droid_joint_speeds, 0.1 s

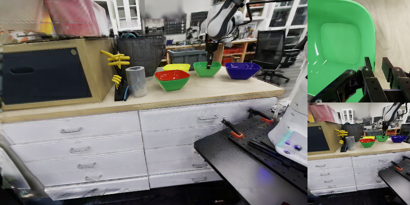R joints -4 4 -7 -136 -18 152 -44, 550 -124 95, 22 -20 -95, -70 65 -30, 24. Camera -96 573 308, 82 -33 -47, -42 -91 -8

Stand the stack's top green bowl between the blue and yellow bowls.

[0.02, -0.46, 0.09, -0.01, 0.07, -0.45, -0.03, 0.28]
